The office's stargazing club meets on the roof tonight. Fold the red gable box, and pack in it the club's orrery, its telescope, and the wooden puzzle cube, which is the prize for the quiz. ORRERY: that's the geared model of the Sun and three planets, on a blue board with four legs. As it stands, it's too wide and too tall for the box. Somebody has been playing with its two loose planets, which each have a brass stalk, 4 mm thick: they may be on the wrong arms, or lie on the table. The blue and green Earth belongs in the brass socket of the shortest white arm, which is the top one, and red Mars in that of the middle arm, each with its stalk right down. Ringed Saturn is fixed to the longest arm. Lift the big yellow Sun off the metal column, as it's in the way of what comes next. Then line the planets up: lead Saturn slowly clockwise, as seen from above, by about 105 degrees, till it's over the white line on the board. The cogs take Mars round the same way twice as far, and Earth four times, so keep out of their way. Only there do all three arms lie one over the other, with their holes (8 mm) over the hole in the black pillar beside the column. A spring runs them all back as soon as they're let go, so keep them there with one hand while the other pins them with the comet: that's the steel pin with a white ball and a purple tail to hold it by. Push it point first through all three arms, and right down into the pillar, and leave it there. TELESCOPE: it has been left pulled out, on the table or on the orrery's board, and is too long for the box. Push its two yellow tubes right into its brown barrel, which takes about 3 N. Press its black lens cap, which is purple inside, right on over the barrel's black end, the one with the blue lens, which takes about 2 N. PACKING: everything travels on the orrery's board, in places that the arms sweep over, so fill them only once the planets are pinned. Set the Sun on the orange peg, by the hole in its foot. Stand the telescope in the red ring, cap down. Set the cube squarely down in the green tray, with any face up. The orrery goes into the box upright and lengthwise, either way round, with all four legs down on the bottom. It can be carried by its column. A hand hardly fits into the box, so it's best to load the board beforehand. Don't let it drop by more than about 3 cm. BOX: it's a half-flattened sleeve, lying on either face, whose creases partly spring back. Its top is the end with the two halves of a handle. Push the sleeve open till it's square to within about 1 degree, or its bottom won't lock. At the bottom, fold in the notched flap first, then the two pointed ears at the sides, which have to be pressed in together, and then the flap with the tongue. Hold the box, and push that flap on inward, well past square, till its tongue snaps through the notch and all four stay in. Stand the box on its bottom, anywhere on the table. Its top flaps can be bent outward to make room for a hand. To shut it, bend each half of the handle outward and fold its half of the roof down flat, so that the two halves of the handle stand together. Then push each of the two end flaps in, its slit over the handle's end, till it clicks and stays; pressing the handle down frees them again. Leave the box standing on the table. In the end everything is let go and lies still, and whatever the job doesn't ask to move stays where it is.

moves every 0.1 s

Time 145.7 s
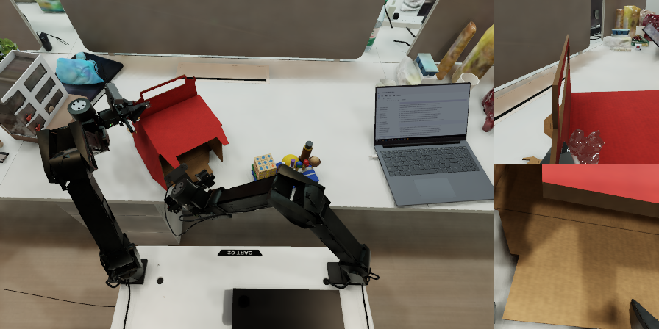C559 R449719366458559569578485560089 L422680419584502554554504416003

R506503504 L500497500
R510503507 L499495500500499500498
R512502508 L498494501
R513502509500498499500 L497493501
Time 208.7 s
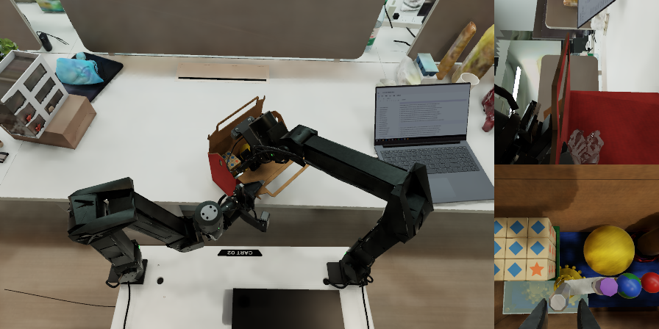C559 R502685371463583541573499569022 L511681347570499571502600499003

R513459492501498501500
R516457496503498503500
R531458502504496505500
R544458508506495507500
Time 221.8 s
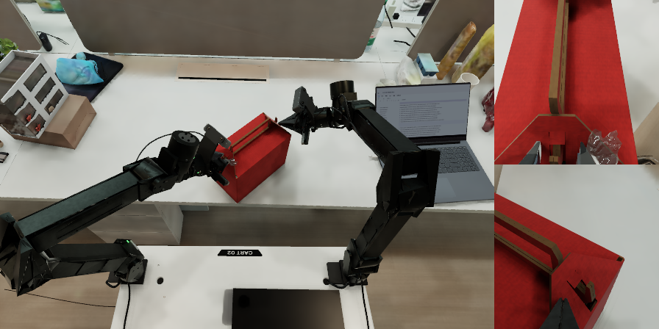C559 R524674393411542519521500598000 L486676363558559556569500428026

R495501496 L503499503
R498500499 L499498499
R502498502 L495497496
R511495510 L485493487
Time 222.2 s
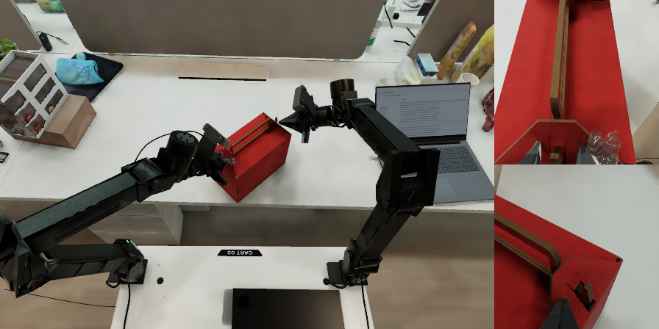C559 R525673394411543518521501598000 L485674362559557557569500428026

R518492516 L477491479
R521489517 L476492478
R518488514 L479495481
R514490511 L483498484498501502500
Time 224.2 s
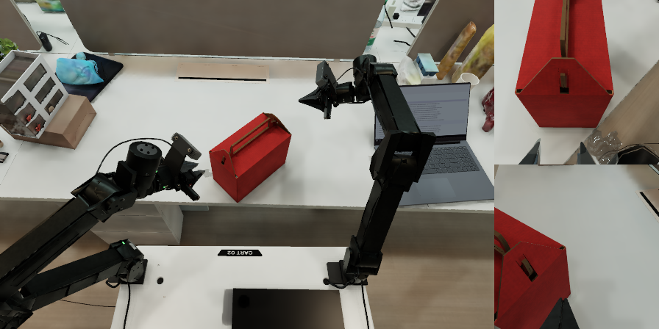C559 R539665407411542517520502598000 L471666348559558556569500427026

hold
hold
R499500500500500499540
R499501500500500499540
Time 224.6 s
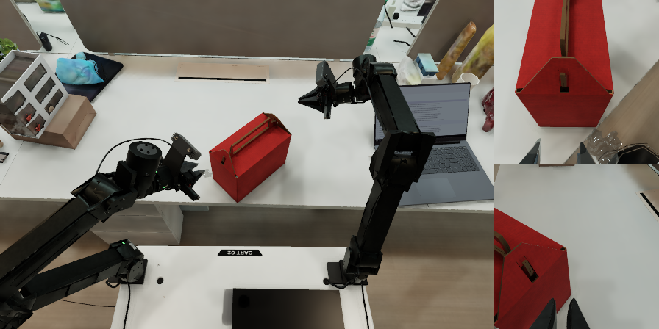C559 R539665407411542517520502598020 L471666348559558556569500427026

R500501500500501499529
R501501500500501499509
hold
hold
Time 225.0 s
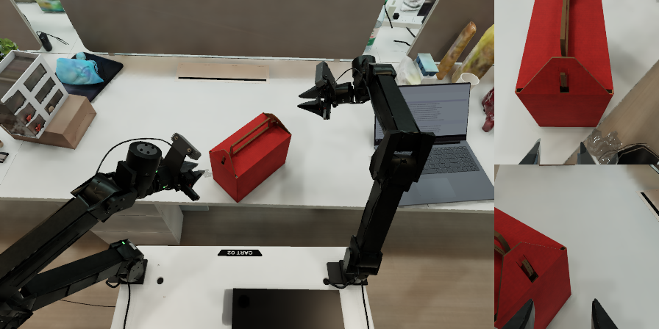C559 R538665407411542517520502598039 L471666348559558556569500427026

hold
hold
hold
hold
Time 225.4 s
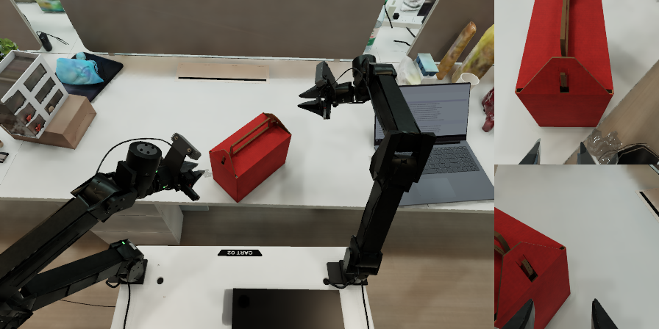C559 R539665407411542518520501598039 L471666348559558556569500427026

hold
hold
hold
hold
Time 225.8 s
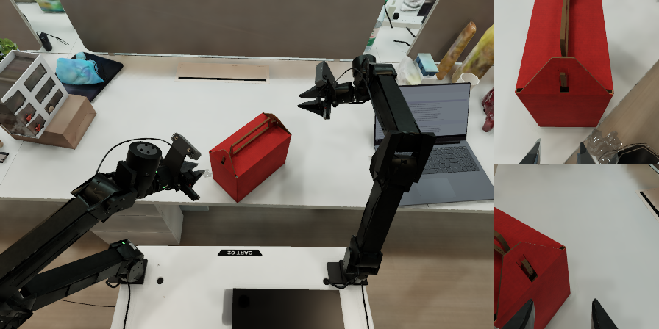C559 R539665407411542518520501598039 L471666348559558556569500427026

hold
hold
hold
hold
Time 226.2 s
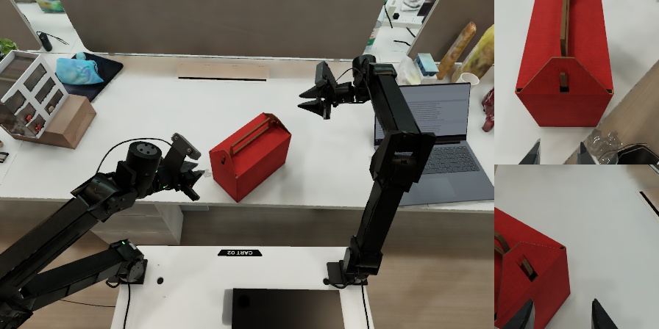C559 R539665407411542518520501598039 L471666348559558556569500427026

hold
hold
hold
hold
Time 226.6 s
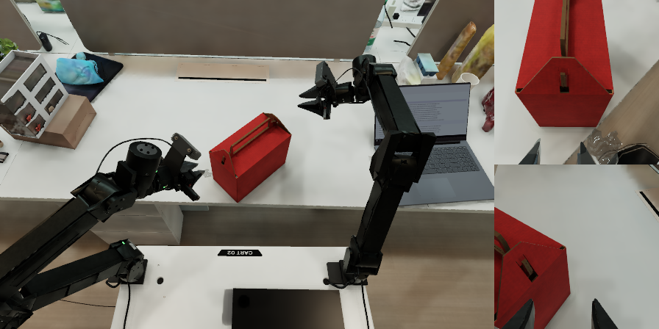C559 R539665407411542518520501598039 L471666348559558556569500427026

done
